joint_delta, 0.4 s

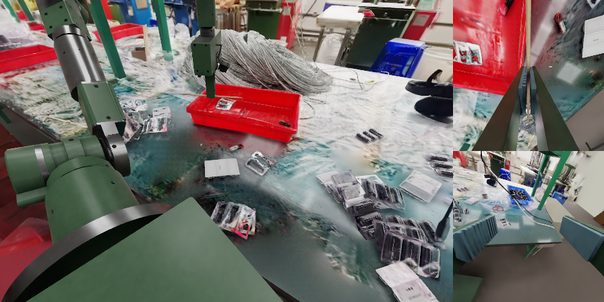R joints 134 23 -39 -124 121 99 33, 263 -473 322, 93 -2 -37, 10 -95 29, 86. L joints -76 34 51 -114 -128 94 8, 440 489 143, 1 0 -100, -75 -66 0, 4. Torso joints 471. Base. Head 49 41. Camera 118 43 399, 49 57 -66, 76 -65 0

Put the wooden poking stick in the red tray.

L536507491532513494539496 B500500501
